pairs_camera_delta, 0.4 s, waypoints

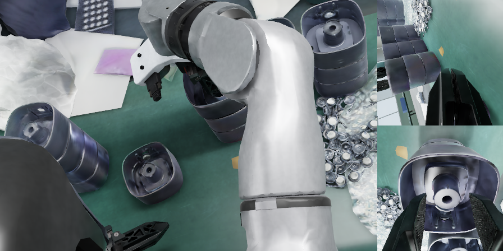R 37 -65 704, 33 42 85, -22 -84 50, 41. L -36 146 694, 85 -35 40, -7 66 74, 0. Camera 702, -33 -42 -84

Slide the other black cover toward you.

R: position x=-11 y=-7 z=-19 rotation rx=-1.9 ry=-0.9 rz=-1.9 grip=+1 | L: position x=+0 y=+0 z=+0
